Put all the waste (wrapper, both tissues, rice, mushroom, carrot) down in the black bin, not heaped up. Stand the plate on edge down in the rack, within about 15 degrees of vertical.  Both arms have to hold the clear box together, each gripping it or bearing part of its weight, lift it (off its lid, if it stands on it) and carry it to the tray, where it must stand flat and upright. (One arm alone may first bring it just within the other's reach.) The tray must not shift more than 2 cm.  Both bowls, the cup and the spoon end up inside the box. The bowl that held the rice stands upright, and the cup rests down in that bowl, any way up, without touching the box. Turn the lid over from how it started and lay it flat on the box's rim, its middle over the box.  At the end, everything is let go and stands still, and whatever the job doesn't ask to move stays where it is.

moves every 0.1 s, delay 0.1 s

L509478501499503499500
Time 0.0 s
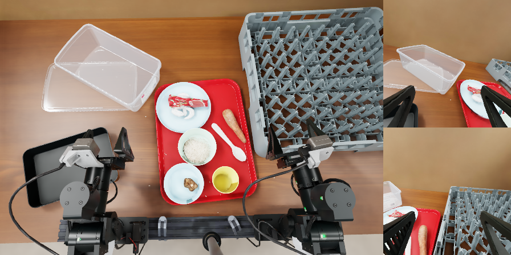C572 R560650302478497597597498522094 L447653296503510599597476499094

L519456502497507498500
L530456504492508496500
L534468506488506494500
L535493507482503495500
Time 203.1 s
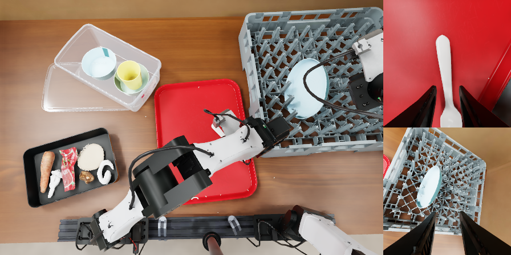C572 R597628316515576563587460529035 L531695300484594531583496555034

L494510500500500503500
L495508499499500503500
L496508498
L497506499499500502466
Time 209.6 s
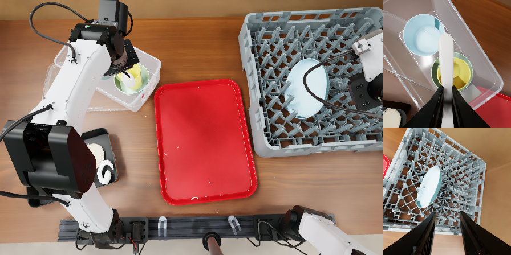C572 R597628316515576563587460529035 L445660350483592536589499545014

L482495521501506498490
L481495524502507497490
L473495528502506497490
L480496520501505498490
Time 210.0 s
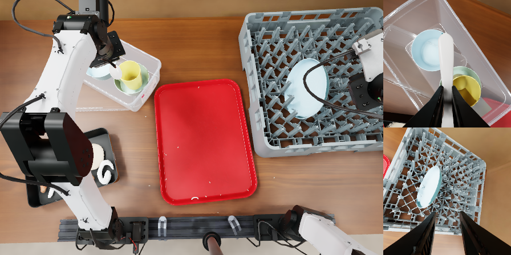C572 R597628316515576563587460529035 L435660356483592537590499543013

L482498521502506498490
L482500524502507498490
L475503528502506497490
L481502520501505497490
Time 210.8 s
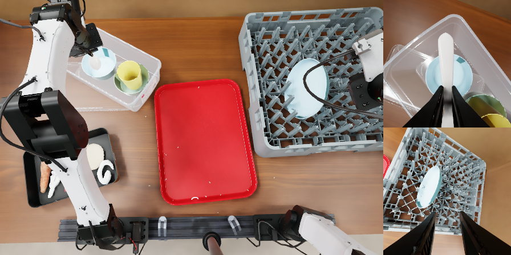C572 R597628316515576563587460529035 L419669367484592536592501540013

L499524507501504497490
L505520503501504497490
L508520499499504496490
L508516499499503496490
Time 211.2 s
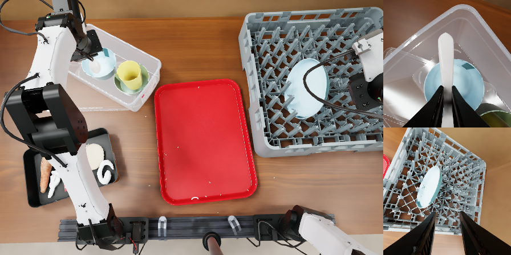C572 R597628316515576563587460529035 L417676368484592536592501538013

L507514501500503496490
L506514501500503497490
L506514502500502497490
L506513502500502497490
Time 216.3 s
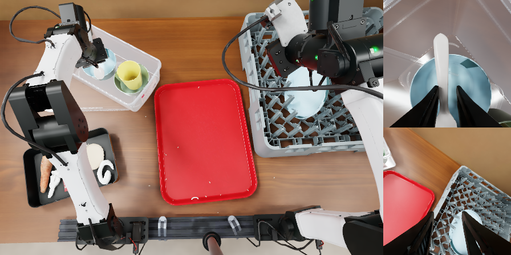C572 R550627336482575564582476551041 L419684368488592536593498536027

R457508517499493507500
R467507513499495506500
R468506513499495506500
R465505515500495507500
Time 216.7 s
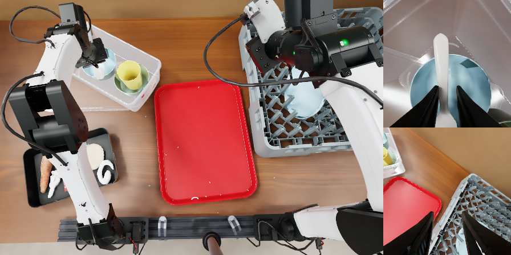C572 R539631340474574562580480557041 L419684368488592536593498536027

R457507518499493508500
R467508512498495506500
R467507512498495506500
R464505514500494507500
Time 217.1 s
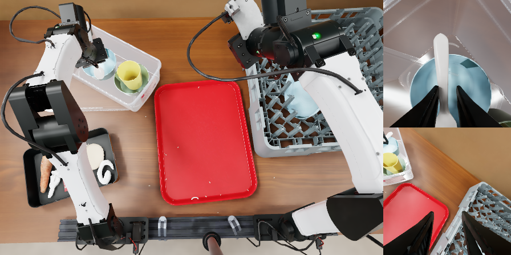C572 R528634344467574559577485562041 L419684368488592536593498536027

R456507517500493508500
R467509511498494506500
R468510510498494506500 L505486501502499499500
R466507512499494506500 L509472501504497499500
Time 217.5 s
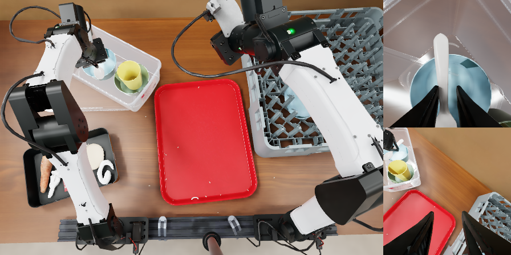C572 R518638348460572556574489566041 L419684368488592536593498536027

R459508514499493507500 L514457502506496499500
R465509511498494506500 L512453503508495499500
R465511511498494506500 L515441498508492498500
R463510512498494507500 L515433489506488497500
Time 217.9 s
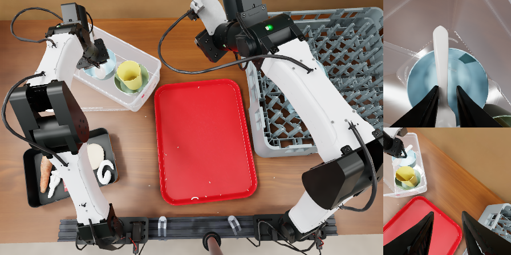C572 R508641352454571553570493571041 L421682366489594533592497539027

R458511513498493507500 L515430482505485496500
R465511509498493506500 L511436490508486498500
R464513510498493506500 L502440488509484498500
R462513511498493507500 L494445482507483498500
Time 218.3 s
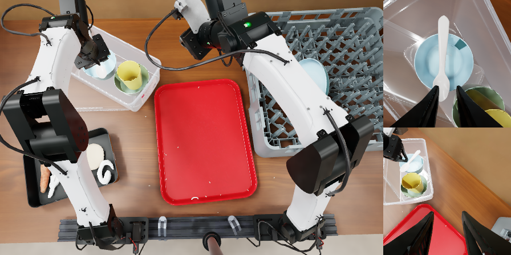C572 R497645355447569549566497575041 L425671359490595530586493550027

R456515513498492507500 L489447475506481498500
R467514507497493505500 L492456482506485499500
R467516507497493505500 L482457482506483499515
R464514509498493506500 L475457481505482498515
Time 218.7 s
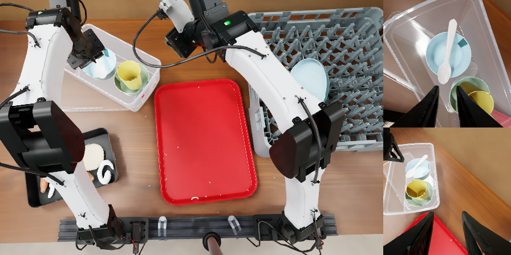C572 R487649358441567545561501579041 L425662353489595530579490561035

R458518510497492507500 L468451479506480498507
R467518505497493505500 L475451488509484500500
R469523503496493505500 L474463497509484500500
R469522505497493506500 L472480500505484499500
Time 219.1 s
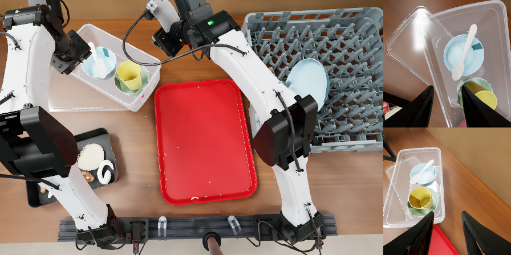C572 R477655361435565540556504583041 L417657348487595528568488573041

R468522506497493506500 L468492500502483498500
R472523503496493505500 L471500501501485498500
R480524499496495503500 L483509501499489498500
R487522497496497502500 L491509501499492498500
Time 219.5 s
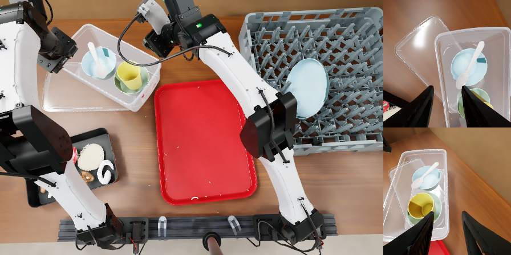C572 R469661363431563535551508586041 L409659348486596525557487581041

R490519498497498501500 L494505502500493499500
R492524496496498500500 L494503502501494499500
R492528496495498500500 L494502502501494500500
R493530496494498499500 L494502502501495500500
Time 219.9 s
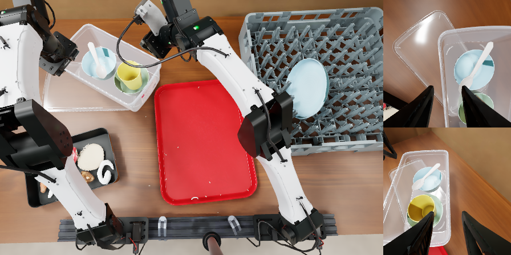C572 R467661364429561536550507586041 L408662348486596523554488583041

R494531495494498499500 L494504501500495500500
R494530495494498499500 L494504501500495500500
R494527495495498499500 L494505501500495500500
R494525495495498499500 L494502501501496500500
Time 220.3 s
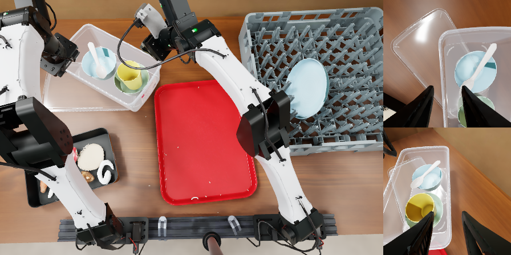C572 R467664364429562535550509586041 L408665348487597521552488585041

R494524495495498499500 L495499500501496500500
R495522495496499499500 L495498499500497500500
R495519495496499500500 L496498498
R496518495496499500500 L496498499
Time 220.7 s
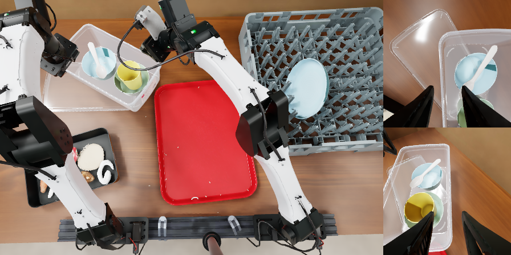C572 R467667364430562534550509586041 L408666349487597521551488585041

R496515495496499499500 L497496499
R496513495496499500500 L497496499
R496512496497499500500 L497495499501497500500
R496512496497499500500 L497495499
R496512496497499500500 L497495499
R496512496497499500500 L497496499
R496512496497498500500 L497495499
R496512496497498500500 L497496499
R496512496497499500500 L497496499
R497512496497499500500 L497496499
R497512496497499500500 L497495499
R496512496497499500500 L497496499
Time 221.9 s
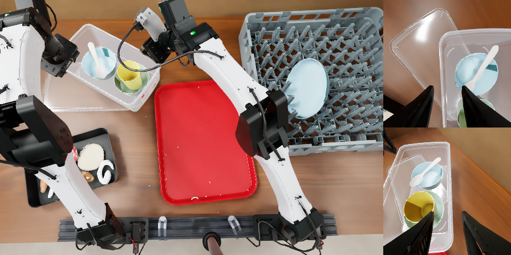C572 R467668364430563533550510586041 L407666349487597521551488585041

R497512496497499499500 L497496499
R497512496497499500500 L497496499
R496511496497499500500 L498496499
R497512496497499499500 L498496499
R497512496497499500500 L498496499
R496511496497499500500 L499496499
R497512496497499499500 L498496499
R497512496497499499500 L499496500
R497511496497499500500 L499496500
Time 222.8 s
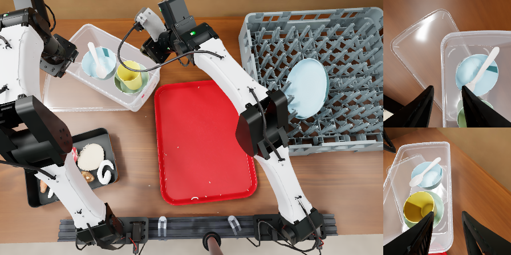C572 R467668364430563533550510586041 L407666348486597521549488586041

R496511496497499500500 L499496500
R497511496497499500500 L499496500
R495521498497499500500 L499500500502499501500
R493531499497498499500 L499504501503499502500
R494532498496498499500 L499503499
R495538496495498498500 L499504497
R495536495496498499500 L499504500
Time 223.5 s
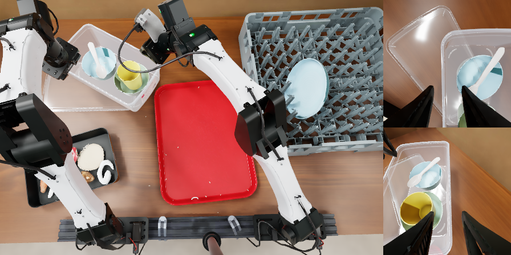C572 R466671365429562534550509586041 L407670349486597522549487586041

R496534495496498499500 L499506499
R497530493496498499500 L499500498
R497527494496498499500 L499498498501500501500
R497526493496499499500 L499498499
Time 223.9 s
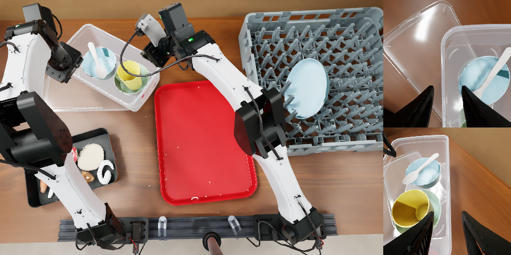C572 R466676365429562534550510586041 L407675349486597521549488586041

R496524494496499499500 L498499500
R497525493496498499500 L499502499
R497523494496499499500 L499503499500500501500
R497526494496499499500 L499504498
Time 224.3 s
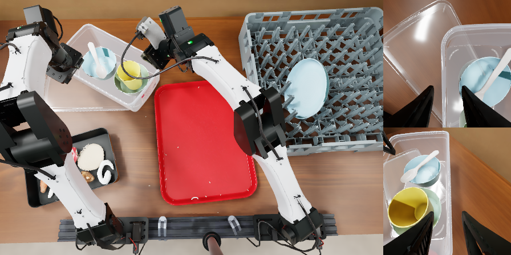C572 R465678365429562534550509586041 L407676349486597522549487586041

R497524494496499499500 L499503499
R498522494496499499500 L499503499
R498520494496499499500 L499502499
R498520494496499499500
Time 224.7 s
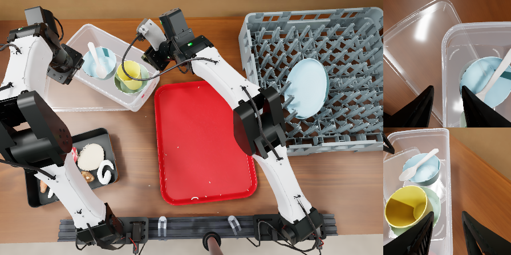C572 R465679365429562534550509586041 L407676349486597522549487586041

R497518495496499499500
R497517495496499499500 L499501499
R497517495496499499500 L499501499
R497517495496499499500
R497517495496499499500
R497517495496499499500
R497514496497499499500
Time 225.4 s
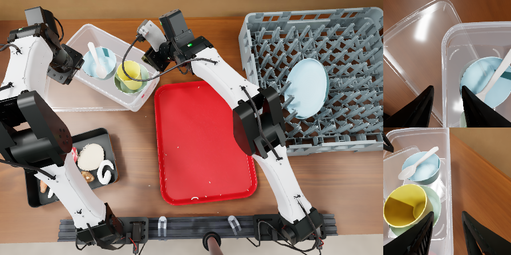C572 R465682364430563533550510586041 L407677349486597522549487586041

R498507497
hold
R499498500
R499498500
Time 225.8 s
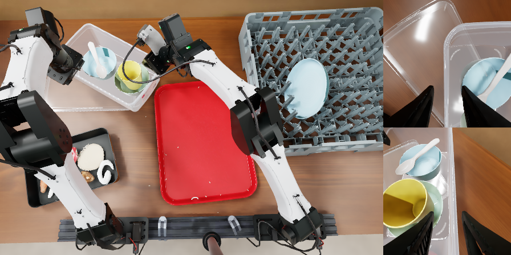C572 R465684363430564531549512586041 L407677349486597522549488587041

R499498500
R499498500
R499498500
R499498500
R499498500
R500498500
R500498500
hold
R500499500500500500469 L500499500500500500468
R500498500500500500469 L500499500500500500468
R501499501500500500484 L500499500500500500485
